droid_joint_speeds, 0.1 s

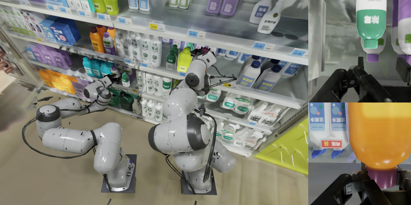R joints -53 -46 52 -156 10 201 24, 552 -276 524, 92 -36 -15, 36 93 -2, 42. L joints -92 -75 110 -132 17 195 68, 673 343 178, 84 -43 -34, 45 89 -1, 58. Camera -315 10 1140, 60 2 -80, 2 -100 -1

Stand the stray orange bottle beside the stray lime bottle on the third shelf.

[0.01, 0.03, 0.01, -0.02, 0.01, 0.01, 0.01, 0.97, 0.00, 0.00, 0.00, 0.00, 0.00, 0.00, 0.00, 0.35]
